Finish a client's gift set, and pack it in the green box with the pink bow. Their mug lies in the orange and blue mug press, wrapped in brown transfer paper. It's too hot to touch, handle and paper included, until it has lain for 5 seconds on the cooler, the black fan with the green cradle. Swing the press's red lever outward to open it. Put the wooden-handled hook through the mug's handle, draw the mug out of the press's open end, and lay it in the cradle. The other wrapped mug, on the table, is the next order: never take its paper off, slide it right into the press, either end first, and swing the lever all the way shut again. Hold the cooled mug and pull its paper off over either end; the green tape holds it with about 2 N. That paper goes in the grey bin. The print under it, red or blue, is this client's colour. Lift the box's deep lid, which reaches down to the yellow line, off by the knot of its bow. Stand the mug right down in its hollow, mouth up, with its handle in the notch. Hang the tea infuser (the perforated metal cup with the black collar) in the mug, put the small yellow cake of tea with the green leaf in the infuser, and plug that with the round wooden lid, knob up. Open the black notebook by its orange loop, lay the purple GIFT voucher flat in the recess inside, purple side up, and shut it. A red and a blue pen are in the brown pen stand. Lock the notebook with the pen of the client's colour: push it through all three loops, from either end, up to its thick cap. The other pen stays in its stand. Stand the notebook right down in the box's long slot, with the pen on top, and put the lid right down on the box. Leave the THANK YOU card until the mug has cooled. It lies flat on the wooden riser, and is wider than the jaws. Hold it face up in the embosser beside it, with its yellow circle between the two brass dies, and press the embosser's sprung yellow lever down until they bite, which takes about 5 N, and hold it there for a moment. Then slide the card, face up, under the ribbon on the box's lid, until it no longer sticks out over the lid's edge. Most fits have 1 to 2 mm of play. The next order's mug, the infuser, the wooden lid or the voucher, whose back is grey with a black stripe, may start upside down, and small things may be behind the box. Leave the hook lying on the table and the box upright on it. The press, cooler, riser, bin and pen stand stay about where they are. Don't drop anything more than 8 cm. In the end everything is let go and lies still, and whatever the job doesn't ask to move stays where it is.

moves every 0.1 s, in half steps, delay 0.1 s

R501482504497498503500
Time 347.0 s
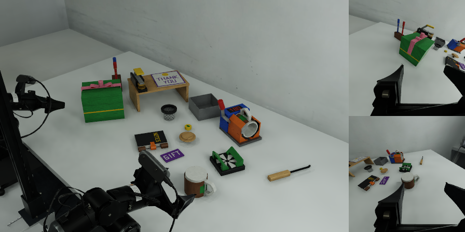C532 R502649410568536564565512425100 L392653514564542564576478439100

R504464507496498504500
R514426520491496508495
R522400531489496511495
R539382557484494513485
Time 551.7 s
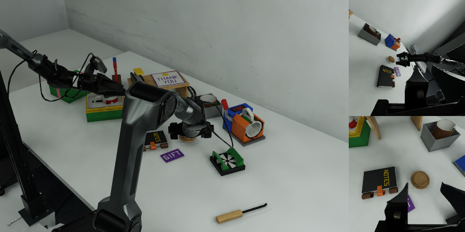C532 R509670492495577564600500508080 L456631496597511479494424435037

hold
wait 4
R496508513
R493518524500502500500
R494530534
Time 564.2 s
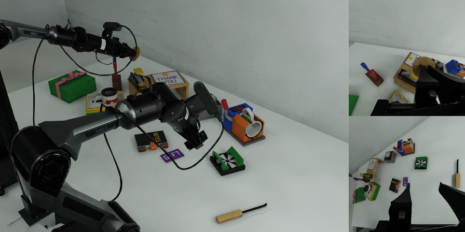C532 R512626433534573559551539423072 L456625559563550559573485434014

R565450398473512423500 L408588512457488579500
R549456419477510439500 L417594475447508574500
R537462438482508453500 L426598450440518567500
R526474466490506470500 L440592436439526554500
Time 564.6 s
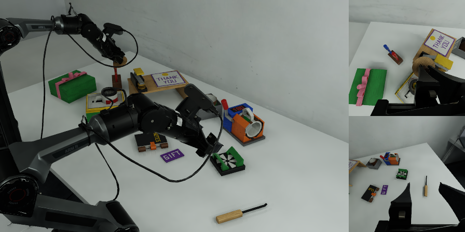C532 R520620417562562547556508417072 L441636562531582547579505439014

R519482485495504483500 L451586430442528543500
R514488495499502490500 L467572443454522528500
R513490499501502493500 L478562457466516519500
R511490500501502493500 L489540477482508510500
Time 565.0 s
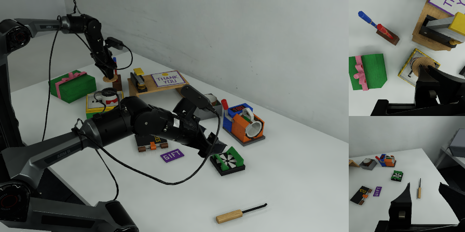C532 R521618414567559545555500417072 L433648553515597518569503428014

R511490500501502493500 L493526487489504506500
R508492500 L496516493494502503500
R506496500 L496516493494500503500
L496516493494500503500
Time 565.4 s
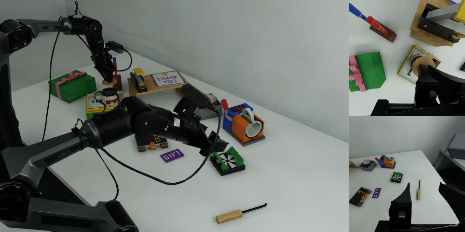C532 R522616414569557545555499416072 L433650551514598514567501426015

L496516493494500503500
L496514493494500503500
L497510494
L499506499
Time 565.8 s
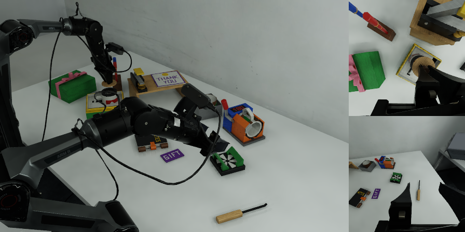C532 R523616414570556544554499416072 L432651551513598512567500426015

hold
hold
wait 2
L499508499
L497518500499498501500
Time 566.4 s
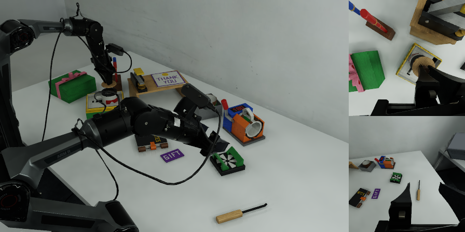C532 R523616414570556544554499416072 L432652550512599511567500426015

L497522500
L501522504
L506516506
L507514507
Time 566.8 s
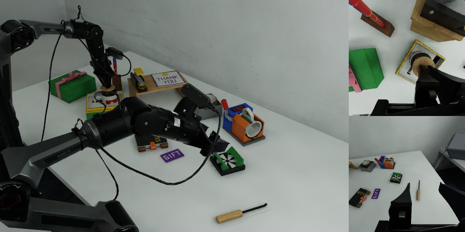C532 R523616414570556544554499416072 L431656549510599509568500426015

L507506507
L507502507
L507500507
L507500507
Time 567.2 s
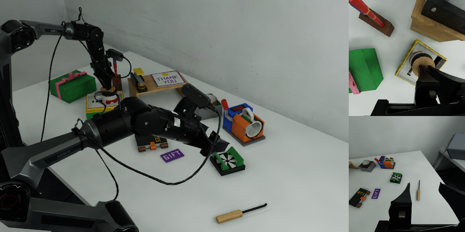C532 R523616414570556544554499416072 L431657550510599509568500426015

L507500507
L504498504
L503500503
hold
